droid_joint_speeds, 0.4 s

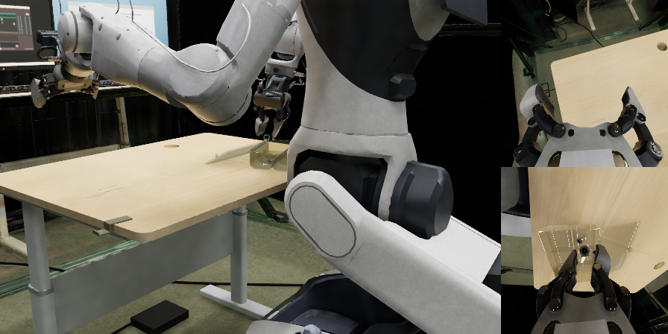R joints 5 -59 -32 -123 -25 -10 57, 273 -44 86, 9 19 -98, 93 33 15, 15. L joints 79 -62 -93 -96 54 -16 -55, 561 343 190, 78 -22 -58, -27 -96 1, 126. Camera -477 998 316, 59 -77 -24, -79 -61 0

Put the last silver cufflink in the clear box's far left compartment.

[-0.12, -0.05, -0.08, 0.10, -0.13, 0.06, -0.07, 1.00, 0.00, 0.00, 0.00, 0.00, 0.00, 0.00, 0.00, 0.00]
